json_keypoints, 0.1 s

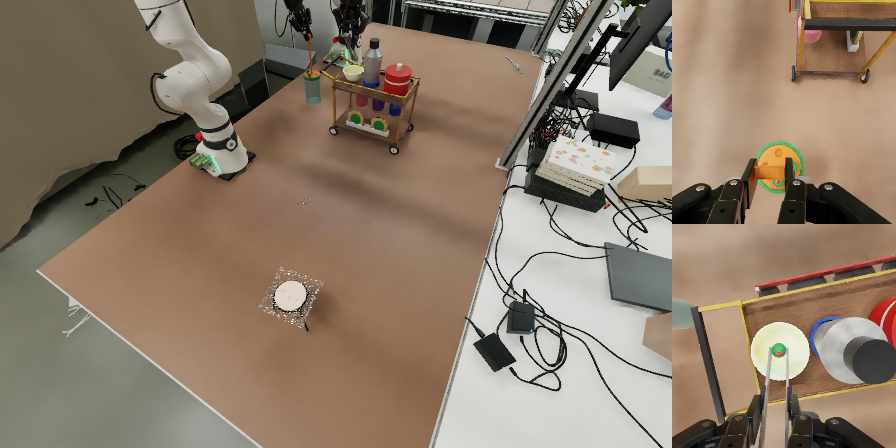R 315 -88 367, -1 1 -100, 99 -16 -1, 28. L 41 49 294, 42 2 -91, 5 -100 0, 27. Camera 825 -1088 780, -30 52 -80, 87 49 -1
{"right": {"points": [315.9, -88.9, 486.9, 290.9, -84.3, 367.1, 338.5, -91.9, 366.6]}, "left": {"points": [-9.5, 46.5, 402.4, 42.6, 25.8, 293.7, 40.2, 72.5, 293.7]}}

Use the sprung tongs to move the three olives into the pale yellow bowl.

{"right": {"points": [316.6, -88.2, 482.2, 292.4, -83.7, 362.4, 338.5, -91.1, 361.9]}, "left": {"points": [-9.4, 46.3, 402.4, 41.9, 39.1, 293.8, 40.9, 59.1, 293.8]}}
